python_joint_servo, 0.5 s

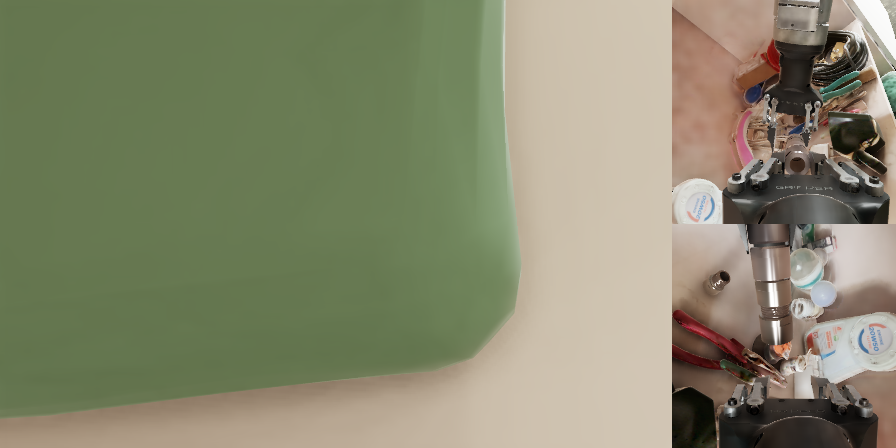R joints -59 71 -4 119 -63 -30 -46, 458 8 125, 70 36 -61, 68 -9 73, 46. L joints 1 -6 71 -128 -3 -4 -3, 358 91 201, 50 -74 -44, -70 -5 -71, 26. Camera 428 245 1142, -1 -24 -97, -100 4 0
right.servo_j([-1.034, 1.232, -0.078, 2.081, -1.098, -0.526, -0.810])
right.gripper.move(0.046)
left.servo_j([0.011, -0.103, 1.233, -2.232, -0.058, -0.077, -0.057])
left.gripper.move(0.026)

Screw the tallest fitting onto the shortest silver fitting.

right.servo_j([-0.991, 1.303, 0.025, 2.008, -0.913, -0.450, -0.961])
left.servo_j([-0.001, 0.080, 1.221, -2.207, -0.293, -0.317, 0.108])
left.gripper.move(0.000)
